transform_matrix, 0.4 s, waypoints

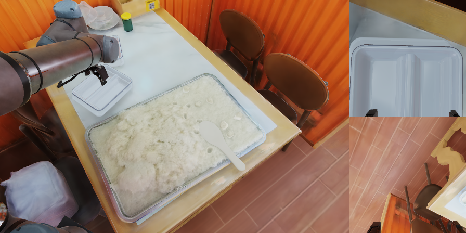R 377 -365 428, 48 -1 -88, -3 100 -3, 88. L 553 584 92, 0 0 -100, 15 99 0, 87. Camera 128 13 795, 48 24 -84, 44 -90 0
right matrix: -0.876 -0.031 0.482 0.377 -0.041 0.999 -0.011 -0.365 -0.481 -0.029 -0.876 0.428; gripper: 0.088
left matrix: -0.989 0.149 -0.002 0.553 0.149 0.989 0.001 0.584 0.002 0.001 -1.000 0.092; gripper: 0.087

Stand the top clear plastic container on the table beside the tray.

left matrix: -0.989 0.150 -0.002 0.557 0.150 0.989 0.001 0.581 0.002 0.001 -1.000 0.076; gripper: 0.048
